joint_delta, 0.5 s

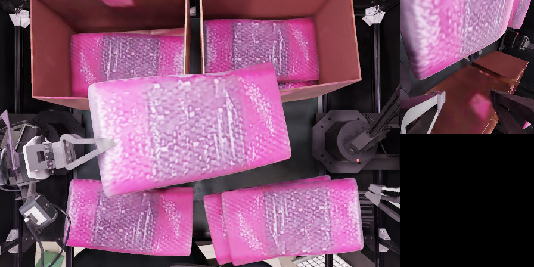R joints 123 -26 39 -39 119 25, -122 -412 270, 22 79 -57, -12 61 79, 53. L joints -20 -43 25 43 44 50, 2 150 457, 17 -95 -26, -2 -27 96, 30. Camera 8 -2 921, 2 0 -100, -1 -100 0

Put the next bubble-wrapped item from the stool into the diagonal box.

R669654539510488705501 L702568419268418708470
